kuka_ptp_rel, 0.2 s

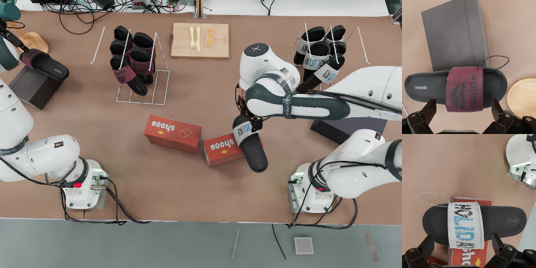R joints 53 -17 2 -142 9 112 117, 183 -203 234, -25 -11 -96, -88 -38 28, 89. L joints 20 37 16 -78 -16 98 -107, 569 849 188, -14 -23 -96, 54 80 -27, 89. Camera -167 -11 1108, 33 0 -95, 1 -100 1

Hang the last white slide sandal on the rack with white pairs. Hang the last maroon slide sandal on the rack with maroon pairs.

R: GRIP(89.6)
L: PTP_REL {A1 0.04, A2 0.00, A3 -0.05, A4 -0.05, A5 0.02, A6 0.03, A7 -0.01}
L: GRIP(89.6)
